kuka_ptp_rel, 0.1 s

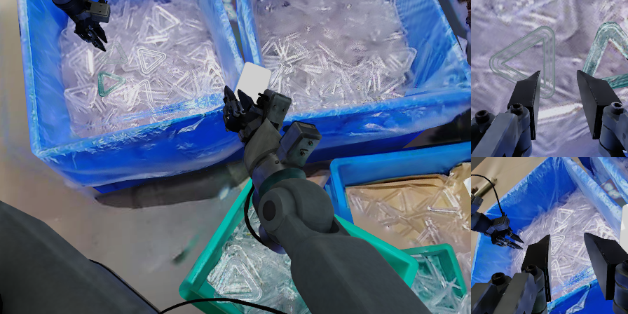R joints -113 -36 70 127 136 8 1, 472 16 589, 54 76 -37, 55 -64 -53, 28. L joints 128 35 -52 -63 -62 13 52, 514 510 320, 11 -15 -98, -81 -58 0, 29. Camera 159 -218 1208, 31 23 -92, 59 -80 0

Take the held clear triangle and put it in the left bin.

R: GRIP(28.2)
L: PTP_REL {A1 -4.03, A2 -0.55, A3 0.95, A4 -2.57, A5 0.91, A6 2.13, A7 1.03}
L: GRIP(30.1)
